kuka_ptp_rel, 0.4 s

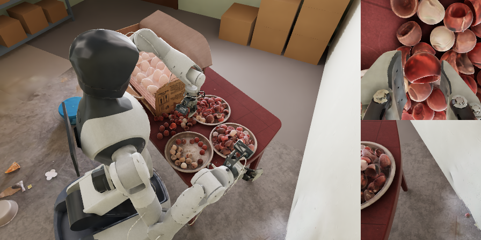R joints -80 -58 120 -130 -35 -7 77, 458 -344 288, 93 25 -27, 26 -97 -3, 126. L joints 148 74 -119 -88 78 -40 40, 409 151 85, -18 -14 -97, -51 86 -3, 30. Camera 3 -717 1123, 25 61 -75, 93 -38 0

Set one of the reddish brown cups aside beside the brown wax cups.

L: PTP_REL {A1 -1.48, A2 2.95, A3 -2.19, A4 -3.64, A5 -3.89, A6 -1.42, A7 -9.13}
L: GRIP(9.5)
